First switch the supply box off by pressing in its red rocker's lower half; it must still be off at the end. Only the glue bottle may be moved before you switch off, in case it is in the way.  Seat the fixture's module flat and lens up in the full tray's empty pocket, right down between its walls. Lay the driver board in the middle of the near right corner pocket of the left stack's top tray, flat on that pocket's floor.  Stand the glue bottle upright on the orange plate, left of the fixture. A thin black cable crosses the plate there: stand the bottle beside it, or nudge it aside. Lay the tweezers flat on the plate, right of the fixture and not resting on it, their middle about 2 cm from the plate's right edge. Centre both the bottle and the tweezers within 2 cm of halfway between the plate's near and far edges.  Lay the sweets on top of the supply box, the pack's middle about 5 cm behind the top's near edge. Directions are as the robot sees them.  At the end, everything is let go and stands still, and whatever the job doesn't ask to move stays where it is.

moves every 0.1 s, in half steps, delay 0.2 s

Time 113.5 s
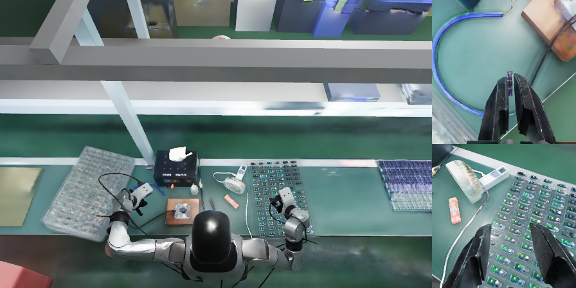C560 R564759329463561570589502545034e575753265 L423772324522595521570499429005e423709273

R436518494495476505500 L453500495495474507500
R428520493497472505500 L452494503499472506500
R422522494499468504500 L448494502499468506500
R418524490498466502500 L445496498499466506500
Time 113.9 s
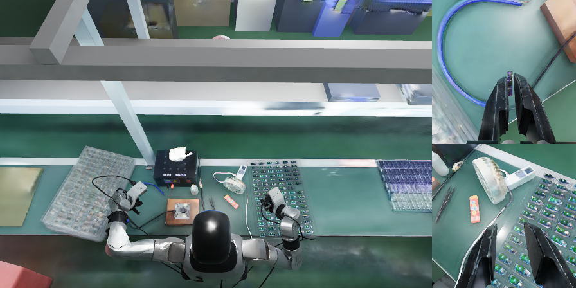C560 R553763328452562562582506557026e575754266 L418773324518596521581498441005e422712274

R414524491498464502500 L443496497499464506500
R422520492500466502500 L449496498499466504500
R422522490500466502500 L449496496499464504500
R417522488500464502500e499500522 L443494495499462506500
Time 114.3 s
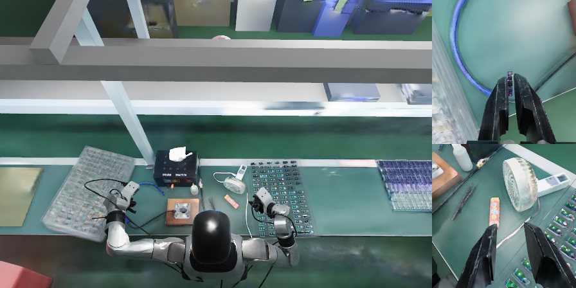C560 R540766328441562551570508571026e573756269 L410774323513597522590498457005e421714274

R424518491500468500500e500496524 L449494496501466506500
R421520486498466500500 L444492492501464506500
R417522488498466500500 L438494489501458504500
R415522487500466500500 L433496486503452504500
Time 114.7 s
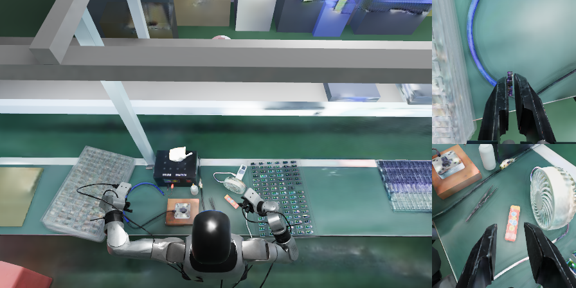C560 R528769327432562540555507583026e573756273 L403776322507597521597498476005e420718276

R417522486500468498500 L431494482503448504500
R421520486499472496500 L432492478503448506500
R423520488501472494500 L436494476505448505500
R425520487499476492500 L437494471505448505500
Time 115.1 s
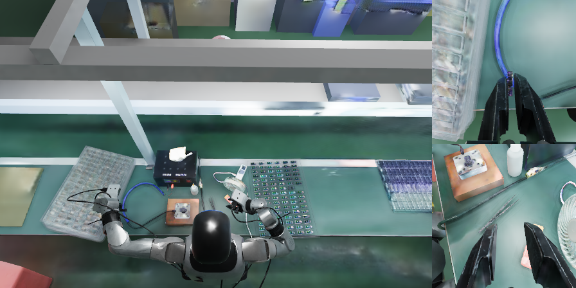C560 R513772325426562526538507592026e570757281 L394777320501597523600498502005e420721277

R427520489501478492500 L443494472509450503500
R427518489501480492500 L447496472509450503500
R429520489500480490500 L447492470509450505500
R429516489500482490500 L450494467509448505500
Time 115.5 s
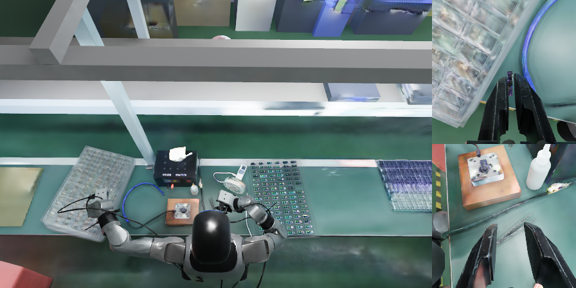C560 R501775323425564516525505597026e564759291 L385777316492597524595500530005e420724278

R432516490500484488500 L454494467511450506500
R436514492502486490500e448492544 L459492468511450508500
R440514493502488490500e451488540 L464488473516452510500
R452512491501490492500 L467482485518458509500
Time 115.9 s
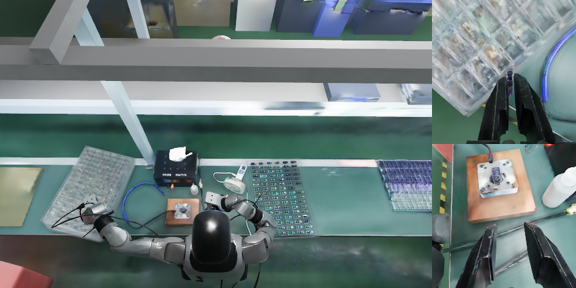C560 R489777322427568509515503599026e555759299 L377778310482596523582502557005e419725278

R457508486499490494500 L471478494518464511500
R466504491501492494500 L476476504520468511500
R469502495501492494500 L475476496516468514500
R469500495501492496500 L478474501519468515500e493528455
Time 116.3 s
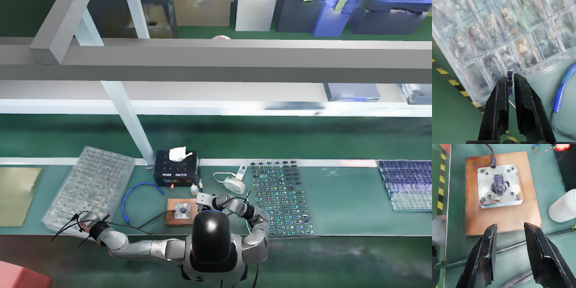C560 R482779322431572507512502599026e548758304 L372779303472594520566503575005e419724274

R471502494501492496500 L481474511523468517500e492548449
R477500495504494497500 L484470513520480513500
R477498497504494497500 L476464500507480517500
R478496499504494499500 L483480495504480514500
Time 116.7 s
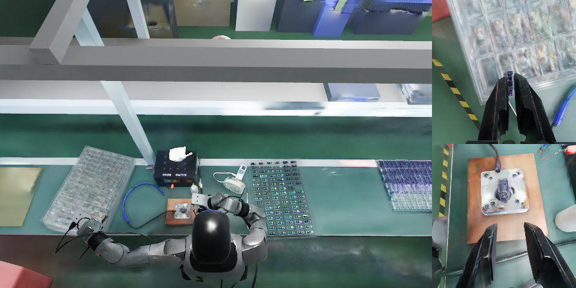C560 R477780321433574503508503600026e544757306 L370780300464591520548500588005e418728267

R476496500504494499500 L489488492506478511500e502542486
R482496499504496499500 L492486501505486509500e501534496
R481494497504494499500e492486513 L491490497501486508500
R482494499506494499500e492484515 L488490490496484511500
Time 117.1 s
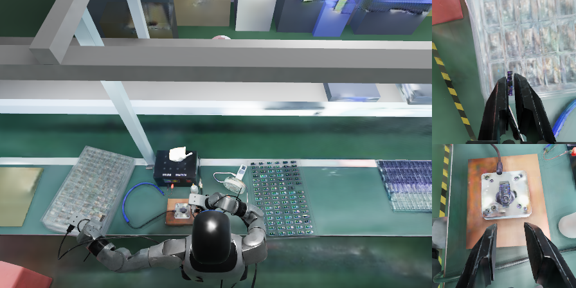C560 R475781321434575502507503600026e542756307 L368778299457588518537499593005e419733263

R476496491502490502500 L491496493502480510500
R479498493502492502500 L494492501503484508500e505534507
R481494493502494502500 L495488505503492506500e504522512
R485492494502494502500 L492486499499498506500
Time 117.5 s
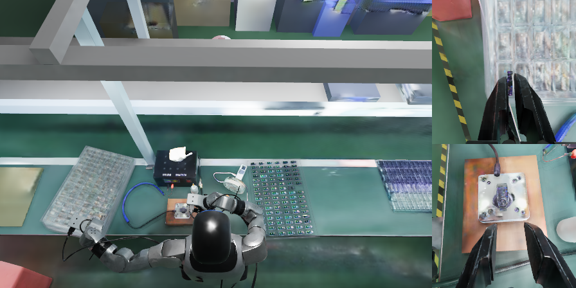C560 R474782322435576503506501600026e541755308 L367779297452587512527501596005e419738263

R489490496 L491488493495500507500
R491492495 L494490499
R491490495 L496490501
R491490495 L496490503
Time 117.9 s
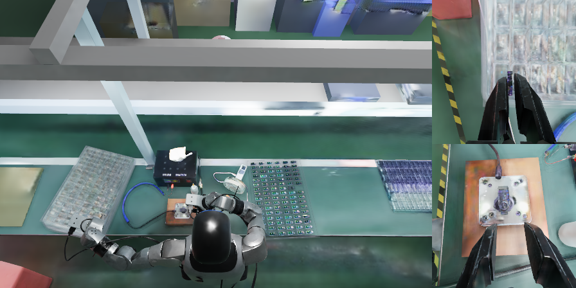C560 R473782322435576502505501600026e540754309 L367779298451586512524500597005e420741265

R493492495 L498492502
R495494497 L498496500
R497496496 L498496500
hold
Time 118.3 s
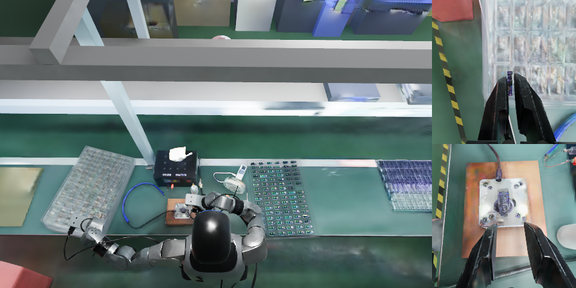C560 R472782322434575503504500600026e540754309 L366778298450586511525502597005e420741264

hold
hold
hold
L497506496
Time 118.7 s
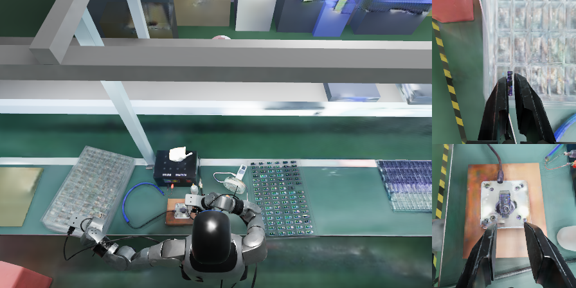C560 R472781321434575502504500600026e540754309 L366778298450586511525502597005e420741264

L493510493500502500500
L493510491
L495514491
L495516493500502498500
L497516490
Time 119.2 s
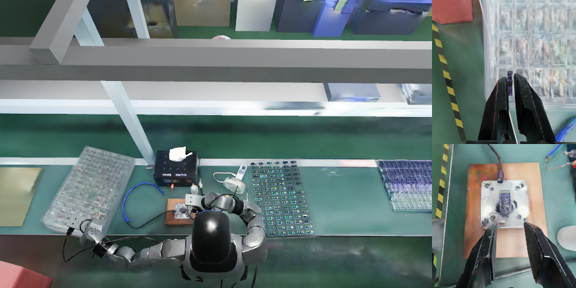C560 R472781321434575502504500600026e540754309 L365778297449585513526501597005e419740264

L498518490
L499518494
L501520496
L501516496498500498514
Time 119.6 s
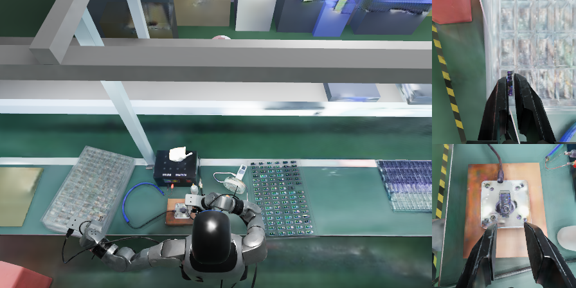C560 R472781321434575502504500600026e540754309 L365780297450585514527500596005e419740263

L501512496498500498506
L502508498
L502506498
L502506498
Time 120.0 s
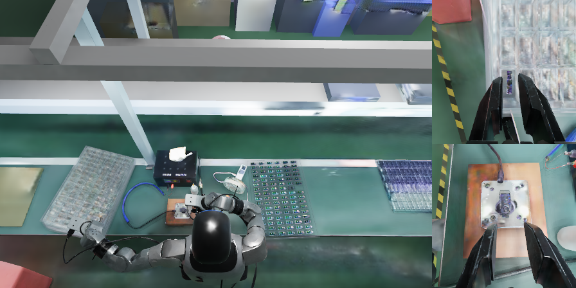C560 R472781321434575502504500600026e540754309 L365781296450586513527501596013e420741263

L502504498
L502504498
L502504498
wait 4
R492504499
R484508498
R480512499
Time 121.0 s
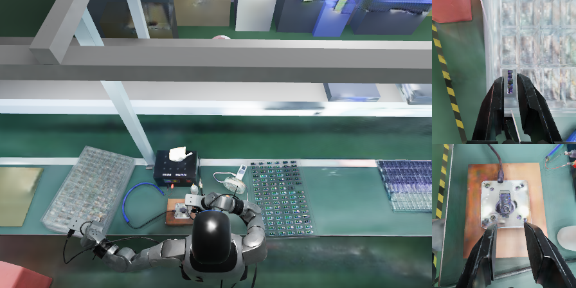C560 R472781321434575502503500600026e540754309 L365782296450586513527501596011e420741263

R480514501502500498500
R480512503
R481512505502500500500
R487510506
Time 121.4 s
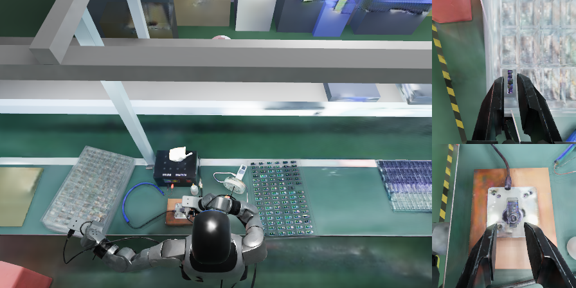C560 R468783319434575499501502600026e537755309 L365782296450586513527501596011e420741263

R489510506
R488510504
R488510504504500499500
R491512505
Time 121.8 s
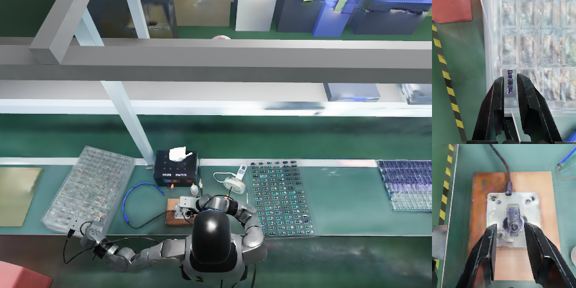C560 R465784319434575499501502600026e535755308 L365782296450586513527501596011e420741263

R491512507
R489514506
R493512507
R497506507
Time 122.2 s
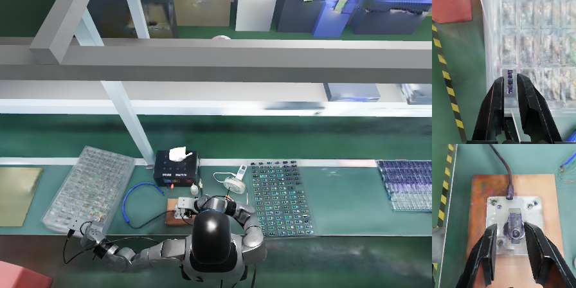C560 R464786319434575499501502600026e534755308 L365782296450586513527501596011e420741263

R501504506
R501502504502500500495
R501502504502500500495
R501502504502500500490
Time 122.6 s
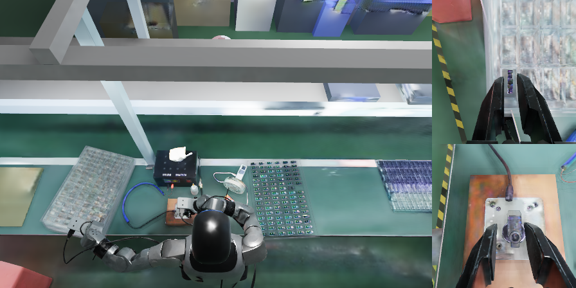C560 R463786319434575499501501600026e533755308 L365782296450586513527501596011e420741263

R501502506502502498490
R501502504500500498491
R502502502500500498494
R502502500500500500495
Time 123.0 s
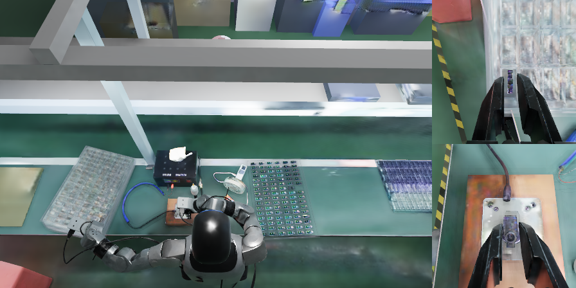C560 R463786320434575500501500600015e533755308 L365782296450586513527501596011e420741263

R502502500500500500495
R502502500500500500505
hold
hold
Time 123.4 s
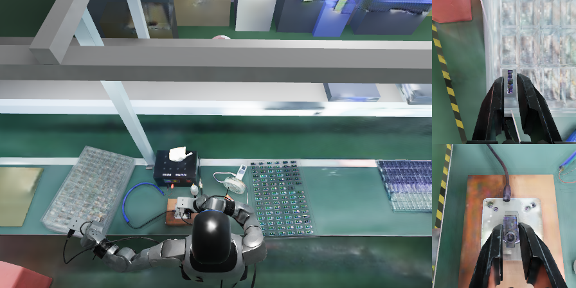C560 R463786320434575500501501600014e533755308 L365782296450586513527501596011e420741263

hold
R504482499498504500500
R506464499498508502500
R524458498498520512500
R540460496499530522500
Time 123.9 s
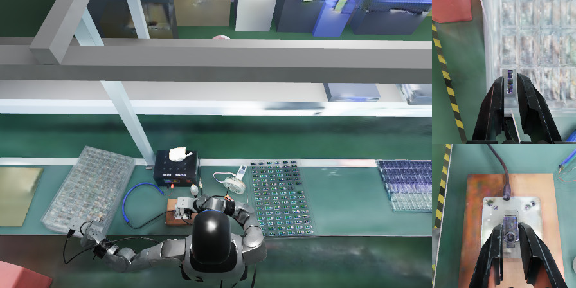C560 R464786320435576501502500600014e534756307 L365782296450586513527501596011e420741263

R558466493501534530500
R571470503503534532500
R547474501506520523500
R545476501505518521500 L500484500
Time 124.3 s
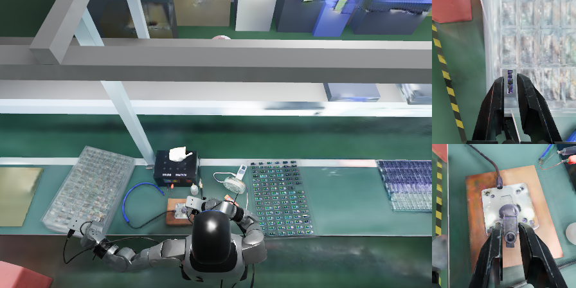C560 R473782320429569513521503598014e540762301 L365782296450586513527501596011e420741263

R549478501504520524500 L500468500
R555486502501522522500e568506445 L498464502
R554482506503522522500e564498444 L504466514503510508500
R557482505503524522500 L513476518504518514500
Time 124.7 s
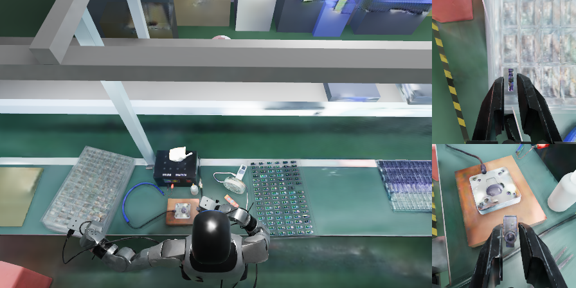C560 R484781321425561526536505593014e551766290 L365780296451586512527502596011e420740263

R556484506503524520500 L516478522506522515500
R558482509505526517500 L521480531509526517500
R563482515505528517500 L528482534509530517500
R565486512502526514500 L528486534507528517500
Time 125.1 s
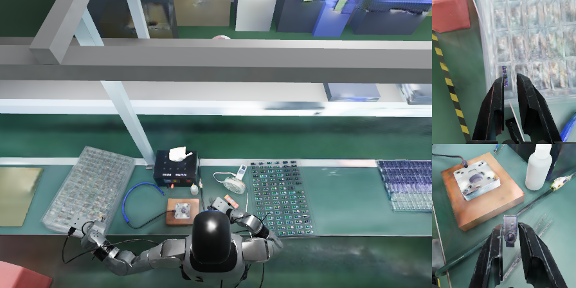C560 R496781321425555538550509586014e562765277 L367777297448583518536503593011e420742260

R568486518504528514500 L532486536507528517540e512526484
R571488517504530512500 L536488537507530517540
R567490514502528512500 L537492531504528516540
R569492518502530510500e515476453 L540488536504530516524
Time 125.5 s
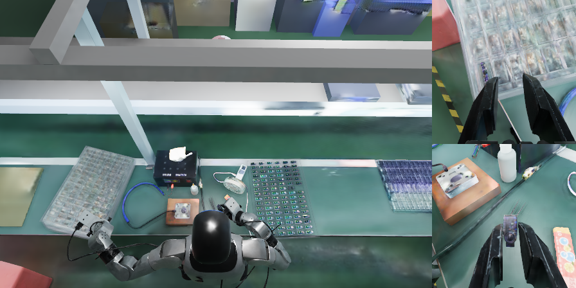C560 R508781323430550550564513576014e567762265 L373777303446579530551503586033e422746256

R574494519501532508500e511476456 L549492539504530514512
R567496516499528508500 L546496535504528512500
R569494518499530508500 L554496538504530512500
R573496517497534509500 L561498541504532512500
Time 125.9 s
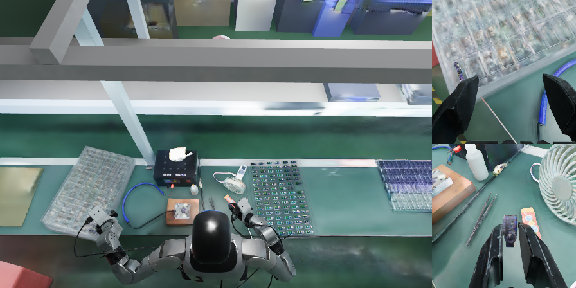C560 R521781326439548563576515563014e568759256 L381777309447574542566505575067e425749254

R565498514497530509500 L558498538503528510500
R563498515497530509500 L560498535501528508500
R565500514497530507500 L566498536501528508500
R569500514495532507500 L575502537501530506500
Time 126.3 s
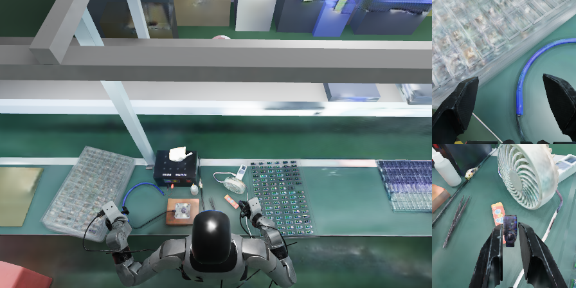C560 R533781329450547572586518548014e568757251 L392777315452571552578507563067e426752252

R567502514495532507500 L578504537499528504500
R565504512493532507500 L583502538501528504500
R564506510493532505500 L584502536500526502500
R546504507495522505500 L561502525500518502500
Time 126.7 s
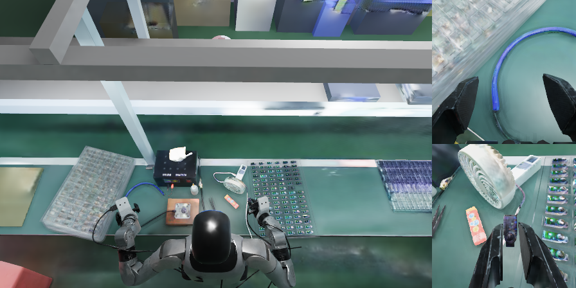C560 R544781331462547580593520532014e567757250 L403777320458569558586512549067e427753253

R548502509495524505500 L560502523500518500500
R554502510495528505500 L568502524500518500500
R560502511493530505500 L577500527500520500500
R569504514493536505500 L581502526500520500500
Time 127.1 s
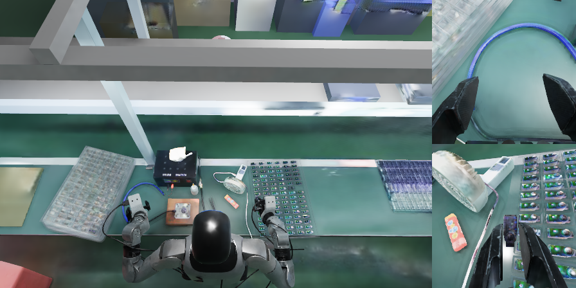C560 R553782333474549583596522517014e567758250 L415778325464569562591514538067e427755256

R577504516491540505500 L583502524500520500500
R582506518491544505500 L584504521502520498500
R581508516489544506500 L582504518502518498500
R581508514489546506500 L579506514502514498500
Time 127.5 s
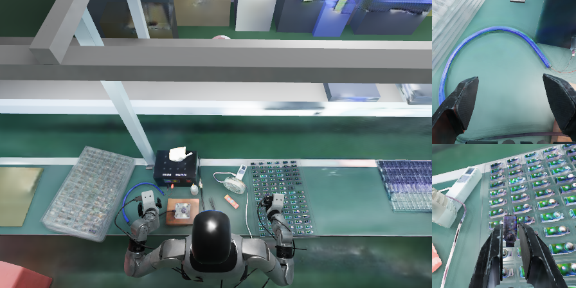C560 R565782337491552585597524495014e566760254 L428778329471569567595515527067e427757261

R579508514489546506500 L581506514503514495500
R577508514489546508500 L582508510503514495500e507512529
R575508515489546508500 L580506510505514495500e509510529
R573508513487548506500 L578506508507512495500
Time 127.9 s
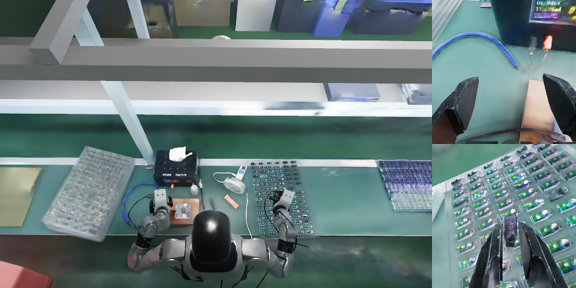C560 R579783340513557582592524469014e566762260 L441779332477567570597514518067e429760266

R569508512487548506500 L576504509509510495500
R563508513487548506500 L576504505512510496500
R560510511487546506500 L574504505512510496500
R556510512487546506500 L567504504514510496500
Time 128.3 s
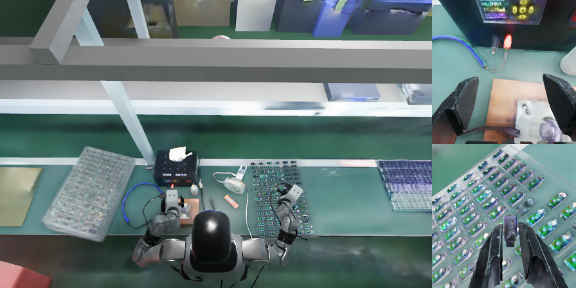C560 R591783344533562571579523443014e566764270 L454780333484565574599510512067e432763270

R556510512487546506500e486494567 L563502504516510496500
R548508509488542504500 L551500502516508498500
R541510504488538502500 L543500502514506496500
R535508503488532500500 L535500501512506496500
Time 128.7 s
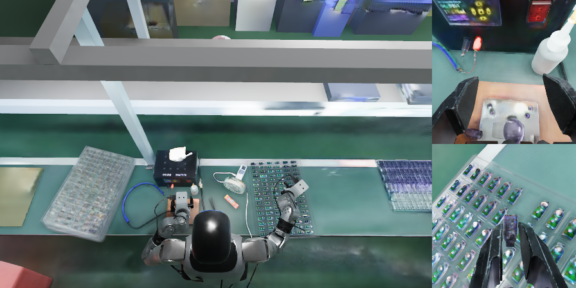C560 R599784347547568557560522423014e564763282 L465781334489560579599507508067e439769271

R531504507490532502500 L535500501511506494500
R529502508490532502500 L535500501514506496500
R529502508490534500500 L536498500515506494500
R523500505494524499500 L527496502511504494500
